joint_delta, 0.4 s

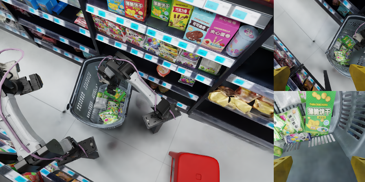R joints 27 153 86 -23 6 -19, 367 -86 -316, 4 -11 -99, 72 -69 10, 94. L joints 12 76 98 -82 5 11, 275 294 203, 51 2 -86, -1 -100 -2, 94. Camera -185 -23 865, 36 -15 -92, -39 -92 0

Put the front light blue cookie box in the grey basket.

R495193325403549440501
